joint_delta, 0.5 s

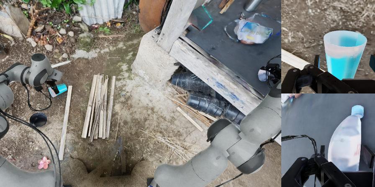R joints -40 23 -25 -66 52 102 160, 523 -849 522, 70 9 -71, -48 -67 -56, 65. L joints -131 -55 127 -92 50 120 38, 677 385 59, -1 1 -100, 85 53 -1, 86. Camera 5 11 1241, 47 -17 -87, -8 -98 15

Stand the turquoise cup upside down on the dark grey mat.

R459494493559503429515513 L489477517508513517494447
